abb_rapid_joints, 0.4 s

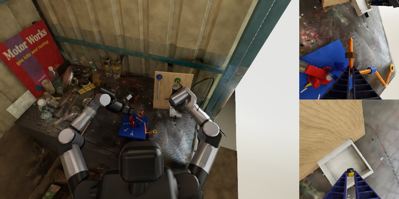R joints -92 -60 67 -66 -80 83 -15, 553 -297 61, 33 -16 -93, -69 -72 -12, 15. L joints -90 51 -58 -65 125 72 91, 479 4 135, 4 -73 -68, -56 -58 59, 7. Camera -115 -40 1040, 63 -4 -78, -6 -100 0
T_ROB_R: MoveAbsJ [-92.2,-59.6,66.7,-66.1,-80.2,82.9,-15.2], vmax, fine, tool0;
T_ROB_R: g_MoveTo 15.0;
T_ROB_L: MoveAbsJ [-90.2,51.5,-58.4,-65.0,124.6,72.1,91.0], vmax, fine, tool0;
T_ROB_L: g_MoveTo 7.2;

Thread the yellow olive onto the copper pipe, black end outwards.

T_ROB_R: MoveAbsJ [-93.0,-61.4,64.0,-78.3,-80.4,80.9,-3.0], vmax, fine, tool0;
T_ROB_R: g_MoveTo 0.0;
T_ROB_L: g_MoveTo 0.0;
